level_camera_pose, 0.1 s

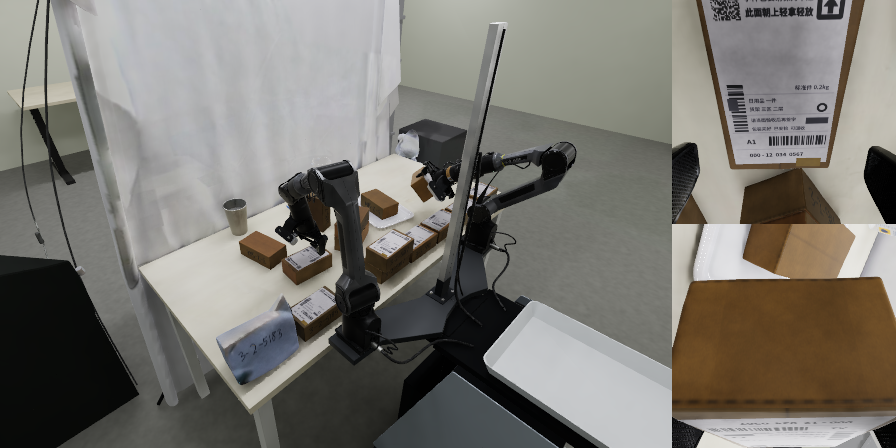R 339 647 1217, -43 63 65, -62 -73 28, 83. L -81 713 940, 19 97 17, -62 -1 79, 98. Camera 815, 0 56 83, 100 0 0
R585662554457563565438427528083 L480678485519597517438499579098

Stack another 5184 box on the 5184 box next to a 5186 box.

R605666559500576564424458549068 L480680484519597516437499578099
